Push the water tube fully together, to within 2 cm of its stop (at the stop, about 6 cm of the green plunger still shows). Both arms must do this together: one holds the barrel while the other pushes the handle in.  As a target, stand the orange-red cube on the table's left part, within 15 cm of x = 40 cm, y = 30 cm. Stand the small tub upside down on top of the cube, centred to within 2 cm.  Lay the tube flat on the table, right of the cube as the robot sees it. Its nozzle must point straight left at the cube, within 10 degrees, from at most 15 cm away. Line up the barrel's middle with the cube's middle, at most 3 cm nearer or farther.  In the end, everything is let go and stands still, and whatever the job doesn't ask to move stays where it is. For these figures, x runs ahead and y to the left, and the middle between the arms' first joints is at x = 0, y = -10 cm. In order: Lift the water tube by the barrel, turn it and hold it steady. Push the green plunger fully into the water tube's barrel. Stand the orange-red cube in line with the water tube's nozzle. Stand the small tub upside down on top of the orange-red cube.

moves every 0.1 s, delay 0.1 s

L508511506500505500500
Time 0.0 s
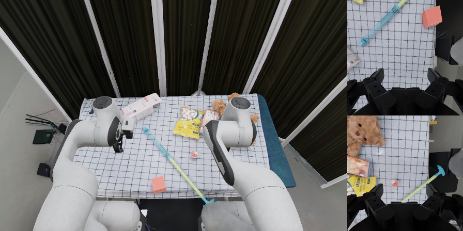C556 R554724358499600500498500400085e555641239 L432724359501600500498500400085e429641241

L516523512500510500500
L515522511500507500500
L514520511500507500493
L514518511500510500493
L521528514500511500500
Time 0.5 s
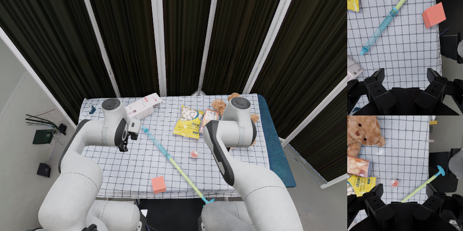C556 R554724358499600500498500400085e555641239 L439733364500600501481501402078e428637249

L515523513500507500500
L513519512500508500500
L516520512500510500500
L522529515500511500500
L516522512499508500500
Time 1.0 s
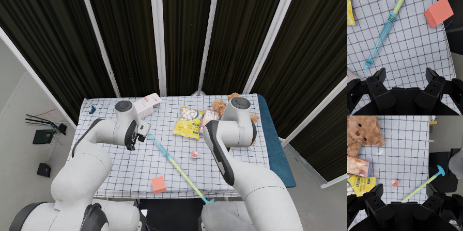C556 R554724358499600500498500400085e555641239 L448747371500600500465500407078e429634263

L513518511500508499492
L515519513500510499492
L521530515500511500495
L515523512499508500500
L514518512500508500500
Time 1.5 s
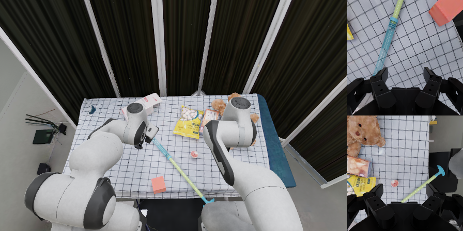C556 R554724358499600500498500400085e555641239 L456758377500600500450500414070e432633279

L515519512500510500500
L521529515500511500500
L515523512500508500500
L513519512500508500492
L513517511500509500492
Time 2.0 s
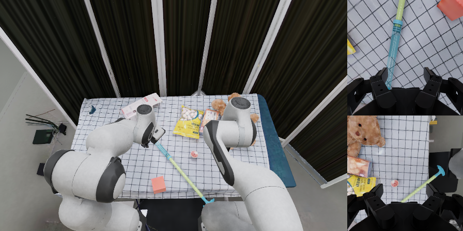C556 R554724358499600500498500400085e555641239 L462768383500600500437500422068e435635293

L517523512500509500495
L513520511500507500500
L507511508500505501500
L506508506500504501500
L507509505500503500500
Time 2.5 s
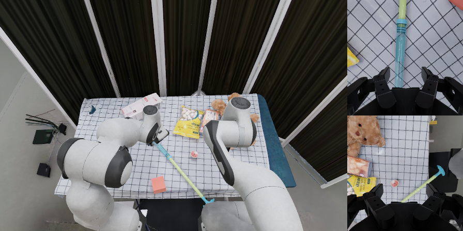C556 R554724358499600500498500400085e555641239 L468776388500600500427500432062e438638304

L507509504500503500500
L505507504
L505506504500503500500
L504507504
L504507503500502500500
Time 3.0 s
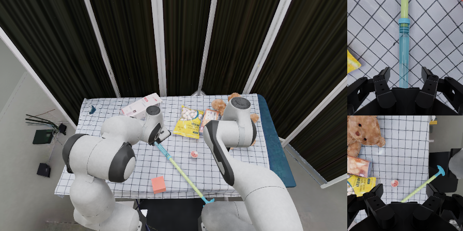C556 R554724358499600500498500400085e555641239 L470779389500600500424500435062e440639307

L503505503
L503502502
hold
hold
hold
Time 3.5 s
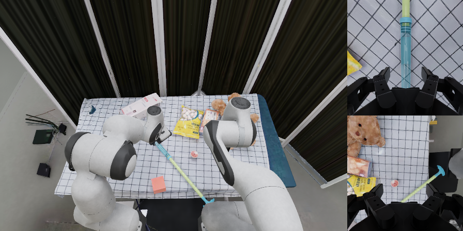C556 R554724358499600500498500400085e555641239 L471780390500600500423500436062e440641310

L499515501500501500490
L498528501500501500490
L498538502500501500493
L499536503
L500523503
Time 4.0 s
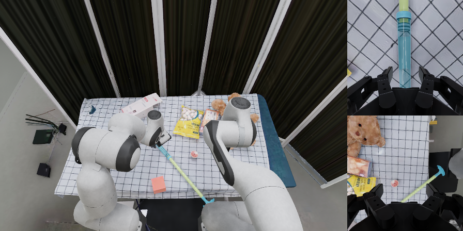C556 R554724358499600500498500400085e555641239 L471793390500600499423500437052e442645317

L500515501
L500507501
L500505501
L500504501
L500503501
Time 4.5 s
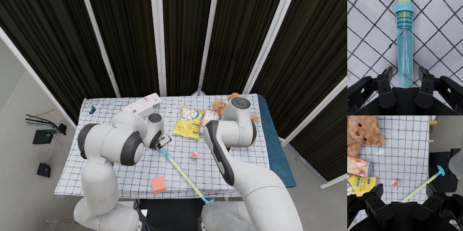C556 R554724358499600500498500400085e555641239 L471798390500600500423500437052e443648322

L500501501500500500460
L500501501500500500460
L500501500500500500460
L500501500500500500461
L500500500500500500470
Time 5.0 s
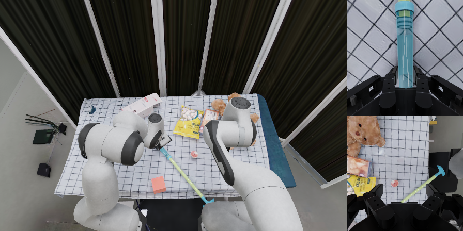C556 R554724358499600500498500400085e555641239 L471799390500600500423500437027e443648322

L500500500500500500473
L500500500500500500473
L500500500500500500473
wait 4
L500491500
L500482500
L500470500
L499465498
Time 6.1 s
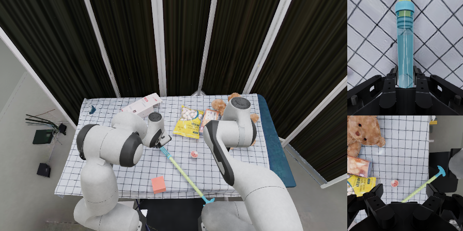C556 R554724358499600500498500400085e555641239 L471792391500600500423500437027e442646319

L499472498
L499480498
L500492499
L499497499
hold
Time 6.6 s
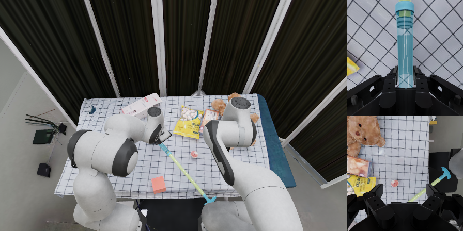C556 R554724358499600500498500400085e555641239 L471784391500600500423500437027e441641312

hold
hold
hold
hold
hold
hold
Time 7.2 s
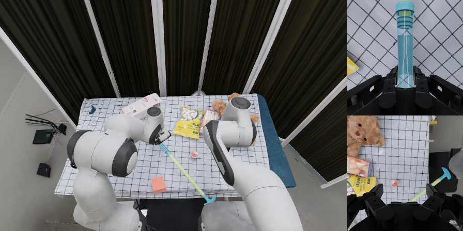C556 R554724358499600500498500400085e555641240 L471784390500600500423500437027e440641311

hold
R502507503 L499500499500496500490
R505514506 L498500497500493500490
R509525511500499500495 L496500493500489500490
R512529513500499499495 L495500492501486500490
R512531514500499499493 L494500490501484500490
R511531514 L494500490500482500490
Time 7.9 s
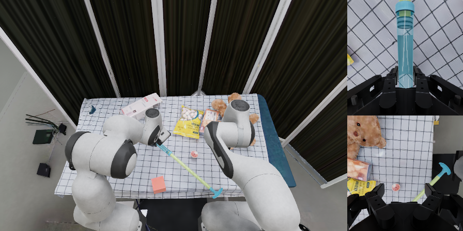C556 R557736362499600499499499400080e555638247 L469784387500600500438500421027e440640309

R507519509 L496500494500489500490
R508520509 L496499495501490500490
R510523511 L495500492501485500490
R509521509 L496500493500489501490
R509523510500499500492 L496500493500490501490
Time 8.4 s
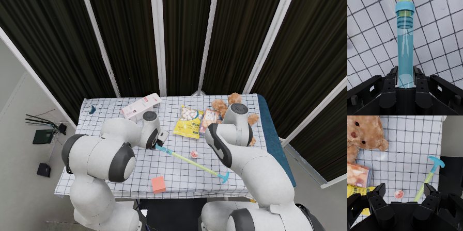C556 R562749367499600499499499400076e555634259 L466784383500600500458500409027e439639306

R508521512501499500492 L496500494500485500490
R508519509501500500495 L495500494501490500490
R509522510 L496500494501490500490
R507517509501499499500 L497500494500487500490
R508520509 L496500494500489500490
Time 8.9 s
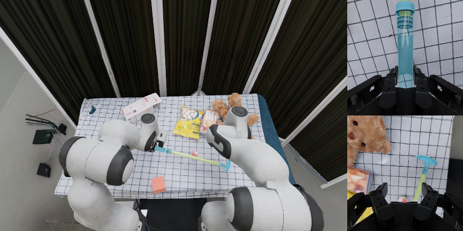C556 R564757371499600500499500400068e556633270 L464784380500600499477500403027e438638304

R507519509500499499493 L496499495501492500490
R506512508500499500493 L497500496501492500490
R506511506 L498500496500493501490
R505510505 L499500497500495501490
R503508505 L499499498500496500490
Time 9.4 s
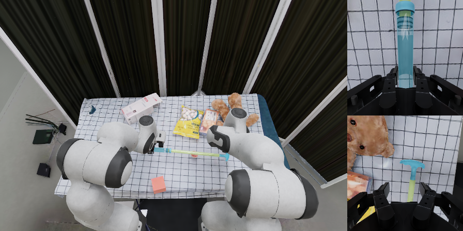C556 R567765375500600500501500400061e557633280 L462784377500600499493499400027e438637302

R501504503
R502504503 L498500499501497500490
R502505504 L499500500501496500490
R503507504 L499500498501496500490
R503507504 L499500498500496500490
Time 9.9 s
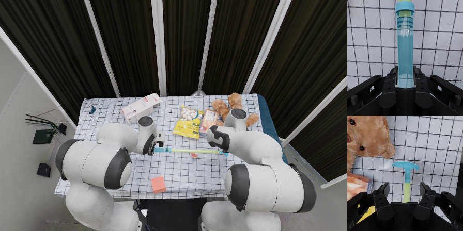C556 R568767376500600500501500400061e557633283 L462784376500600500498500400027e438637301

R502504503
R501501502
hold
hold
hold
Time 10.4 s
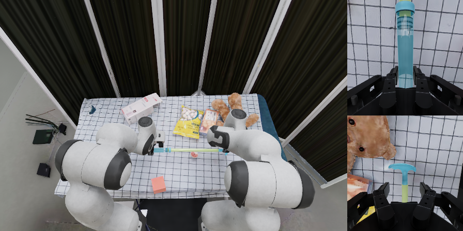C556 R569769376500600500501500400061e557633287 L462784376501600500501500400027e438637301

R500513501500500500494
R500524500500500500494
R500522500
R500517501501500500495
R499511501501500500495
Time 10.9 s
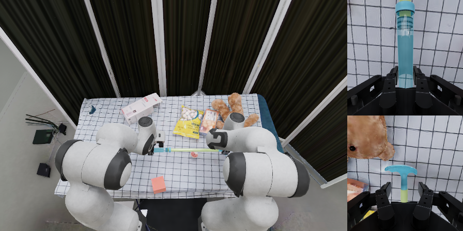C556 R569777377500600500501500400053e557635293 L462784376501600500501500400027e438637301

R499516499
R499516500
R499508501
R499506501
R499506501
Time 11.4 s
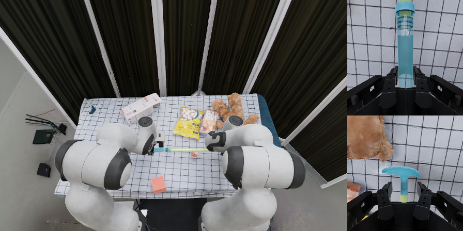C556 R569783376500600500501500400050e558636299 L462784376501600500501500400027e438637301

R499508500
R499506501
R499504501
R500504501
R500504500
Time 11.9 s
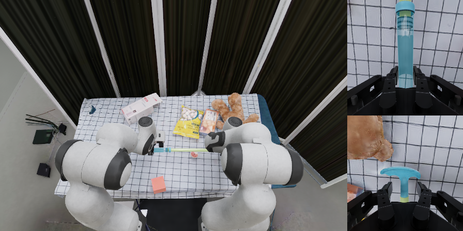C556 R569785376500600500501500400050e558637301 L462784376500600500501500400027e438637301

R500503501
R499501501500500500460
R499500501500500500460
R499500500500500500460
R500500500500500500464
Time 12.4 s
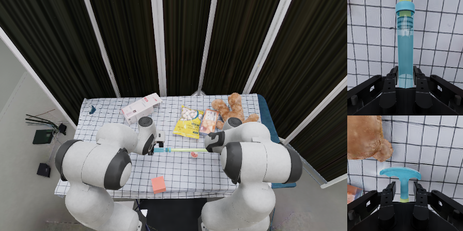C556 R569786376500600500501500400026e558637302 L462784376500600500501500400027e438637301

R500500500500500500474
R500500500500500500483
R500500500500500500483
R500500500500500500483
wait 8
R487500501 L497500500
R474499501 L495500500
R463499501 L492500500
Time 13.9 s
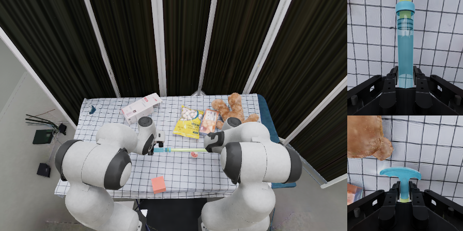C556 R566786377500600500501500400017e557637302 L461784376500600500501500400027e437637301

R463498500 L493500500
R476498500 L495499500
R475498500 L495499499
R470498500 L493499499
R466498500 L492499499
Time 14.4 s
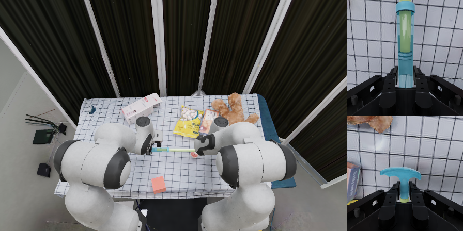C556 R550786376499600500500500400017e553637301 L458784376500600500501500400027e437637301

R466497500 L493499499
R469498501 L494499500
R466498501 L493499500
R463498501 L492499499
R465499501 L493499499
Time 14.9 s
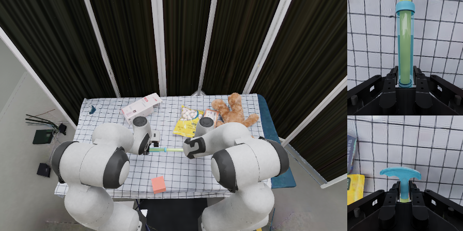C556 R532785376499600500500500400017e549637302 L454784376500600500501500400027e436636301

R466499501 L493499500
R465499501 L493499500
R465498501 L493499500
R468498501 L494499499
R468499501 L493499500
